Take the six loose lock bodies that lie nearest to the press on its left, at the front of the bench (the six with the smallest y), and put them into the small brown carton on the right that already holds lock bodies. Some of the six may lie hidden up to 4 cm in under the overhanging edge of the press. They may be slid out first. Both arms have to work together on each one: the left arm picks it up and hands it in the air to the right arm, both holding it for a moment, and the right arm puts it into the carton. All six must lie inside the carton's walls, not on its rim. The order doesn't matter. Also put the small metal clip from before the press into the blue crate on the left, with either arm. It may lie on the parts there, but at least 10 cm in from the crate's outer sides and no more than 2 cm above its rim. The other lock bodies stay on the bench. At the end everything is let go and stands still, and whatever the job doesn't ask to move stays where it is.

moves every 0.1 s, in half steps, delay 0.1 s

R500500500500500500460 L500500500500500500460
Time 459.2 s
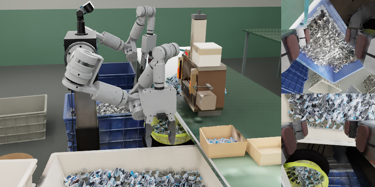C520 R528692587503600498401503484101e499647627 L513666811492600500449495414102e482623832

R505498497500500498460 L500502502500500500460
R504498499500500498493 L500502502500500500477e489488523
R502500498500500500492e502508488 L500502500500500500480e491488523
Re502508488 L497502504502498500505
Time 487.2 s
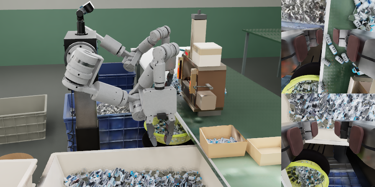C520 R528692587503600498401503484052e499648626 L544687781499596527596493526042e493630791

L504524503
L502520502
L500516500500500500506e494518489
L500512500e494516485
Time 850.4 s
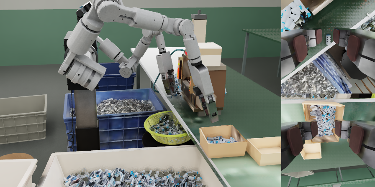C520 R586653578532594513485492598052e474528541 L556687752523597489453501412040e487644787

hold
hold
L500500500500500500507
hold
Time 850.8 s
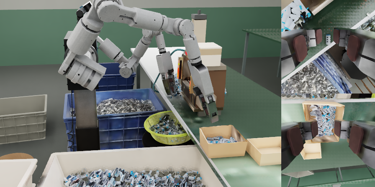C520 R586653578532594513485492598052e474528541 L556687752523597489453501412040e487644787

hold
L500500500500500500505
L500500500500500500506
hold
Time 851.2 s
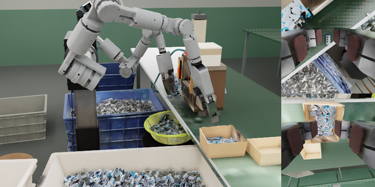C520 R586653578532594513485492598053e474528541 L556687752523597489453501412040e487644787

hold
L500500500500500500505
L500500500500500500506
hold
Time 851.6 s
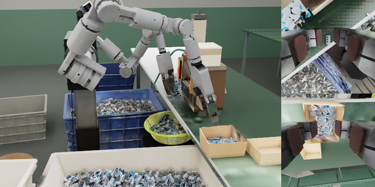C520 R586653578532594513485492598052e474528541 L556687752523597489453501412039e487644787

hold
L501510496500500500506
L499522492
L499520494
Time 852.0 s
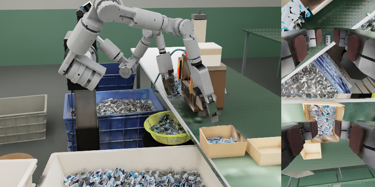C520 R586653578532594513485492598051e474528541 L556688752523597489453501412039e487645788

L500516498e497504524
L502516500500500500508e498502530
L501516504
L500512502
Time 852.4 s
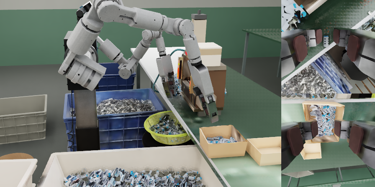C520 R586653578532594513485492598052e474528541 L557691750523597488452501412037e486647790

L500508502500500500494
L500506500
L500504500500500500496e502496516
L500504500500500500487e503494521
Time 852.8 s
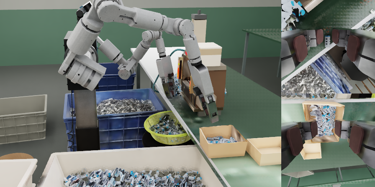C520 R586653578532594513485492598053e474528541 L557693750523597488452500412024e485648791

L501502504502500500506
L500502502
L500504500
L500504500
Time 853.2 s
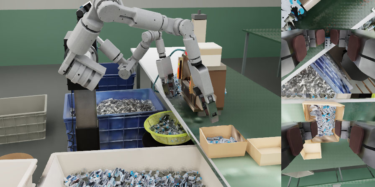C520 R586653578532594513485492598052e474528541 L556694750523597488452501412018e485647793

L500504500
L500506500
L500506500e498500514
L500504500e500498516
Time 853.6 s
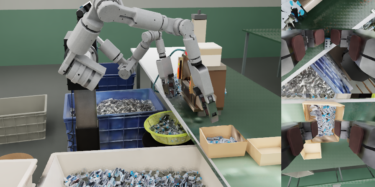C520 R586653578532594513485492598051e474528541 L557694750523596488452501412017e485647794

L500504502
hold
hold
hold
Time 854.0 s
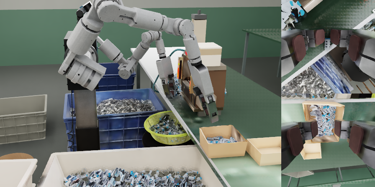C520 R586653578532594513485492598053e474528541 L557694750524596488452501412017e485647795

L500494502
L500488502
L500478500
L498474500
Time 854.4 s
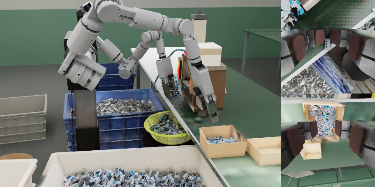C520 R586653578532594513485492598052e474528541 L556694751523597489451501413018e485647795

L500472498
L500470498
L498470500
L498472500e511478510
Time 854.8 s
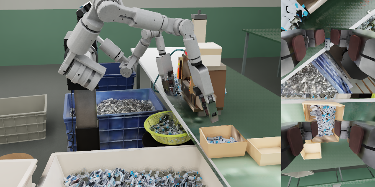C520 R586653578532594513485492598051e474528541 L556689751523597489452501412018e487643795

L500478498e508482511
L502490502
hold
hold
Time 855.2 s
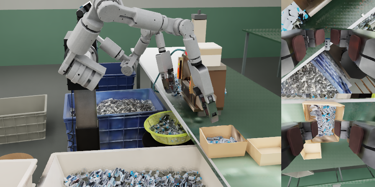C520 R586653578532594513485492598052e474528541 L556685750523597488451501413018e489640795

hold
hold
hold
hold
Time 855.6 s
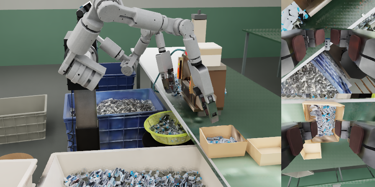C520 R586653578532594513485492598053e474528541 L556685750523597488452501413018e489640795

hold
hold
hold
hold
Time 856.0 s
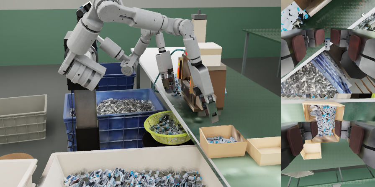C520 R586653578532594513485492598052e474528541 L556685750523597488452501413018e489640795

hold
hold
hold
hold
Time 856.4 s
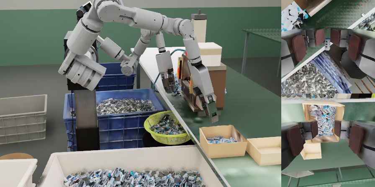C520 R586653578532594513485492598052e474528541 L556685750523597488452501413018e489640795

hold
hold
hold
hold
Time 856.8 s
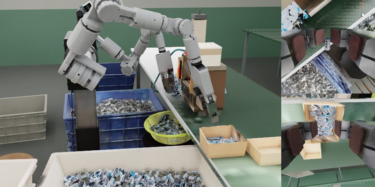C520 R586653578532594513485492598053e474528541 L556685750523597488452501413018e489640795

hold
hold
hold
hold
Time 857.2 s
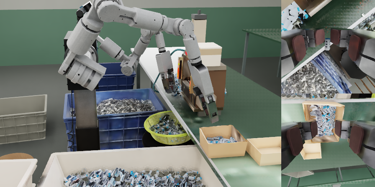C520 R586653578532594513485492598053e474528541 L556685750523597488452501413018e489640795

L501494490498494500500
L503488478496490501500
L502488472496490501500
L502486474496488501500
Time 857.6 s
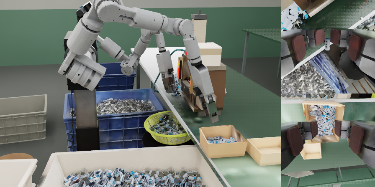C520 R586653578532594513485492598051e474528541 L556684748523597488456499410018e489640793

L502486474496488501500
L502492484498494500500e505486507
L502494484498494500500e506486513
L505490480498490500500
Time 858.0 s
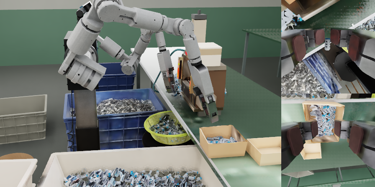C520 R586653578532594513485492598052e474528541 L556681743523596487463496407018e490637790

L506488475496490499500
L504488472496488501500
L503490476498488502500e508480497
L508490475496490501500e510478503
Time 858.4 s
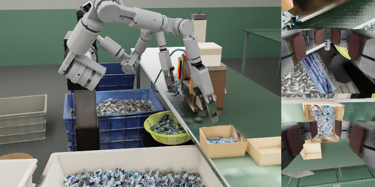C520 R586653578532594513485492598053e474528541 L557679738524596487471494404018e492635788

L511492481498490500500
L509494479498490500500
L507494479496492501500
L507494483496492501500e507482509
